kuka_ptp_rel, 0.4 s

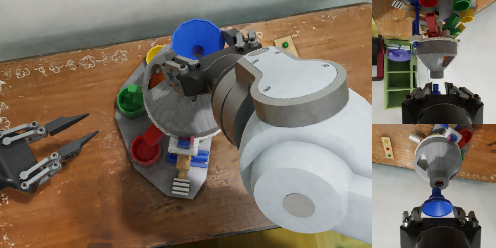R joints 58 54 -82 114 -29 22 -51, 531 -9 346, 61 25 -75, -37 93 1, 66. L joints 28 -4 35 -113 109 17 -29, 445 145 265, 50 -85 -14, 86 51 0, 27. Camera 308 -7 864, 23 2 -97, 0 -100 -2

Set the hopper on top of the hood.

R: PTP_REL {A1 -1.12, A2 1.45, A3 -0.22, A4 -0.32, A5 -0.59, A6 -1.57, A7 -0.08}
R: GRIP(25.4)
L: GRIP(28.1)
